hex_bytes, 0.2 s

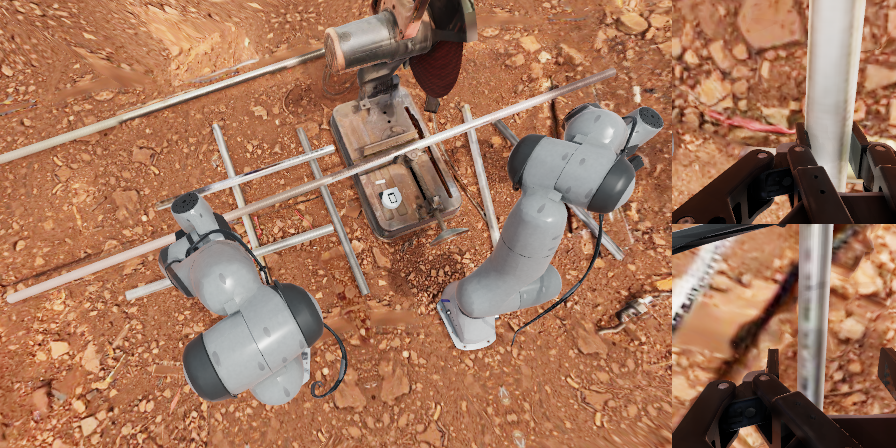R 795 1158 535, 0 100 0, -83 0 -55, 68. L -330 1155 234, 8 97 -21, -32 23 92, 28. Camera 1264, 0 96 30, 100 0 0

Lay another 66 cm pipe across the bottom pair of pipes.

80080080080080080038E6898298128507F57F5FFE
